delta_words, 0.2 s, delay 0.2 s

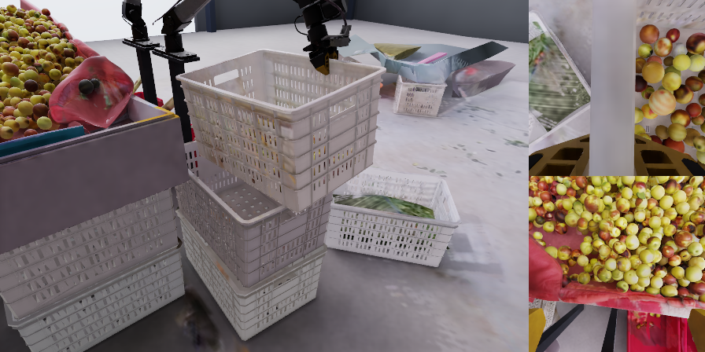R -736 -23 1350, -33 88 -34, -71 1 70, 94. L 205 270 1068, 32 86 -39, -75 -2 -66, 14. Camera 405, 1 53 85, 100 -2 0

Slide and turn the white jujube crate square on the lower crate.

R right 0 L right 5 down 30 away 14 tipaway 1 ccw 4 tipleft 3 close 14
